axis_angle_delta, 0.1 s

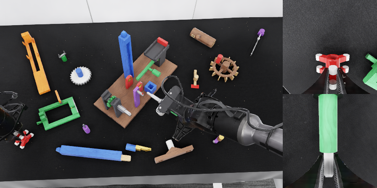R 263 -126 54, 35 4 -93, 74 -62 25, 11. L 227 357 60, -1 1 -100, 86 -52 -1, 9. Camera 2 -3 704, 47 0 -88, -4 -100 -2

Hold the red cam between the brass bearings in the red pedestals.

right position: 0.1 0.1 0.2; rotation: 0.99 -0.10 0.12 0.6; gripper: 0.0
left position: 0.5 -2.0 3.2; rotation: -0.71 -0.61 -0.34 2.9; gripper: 0.0
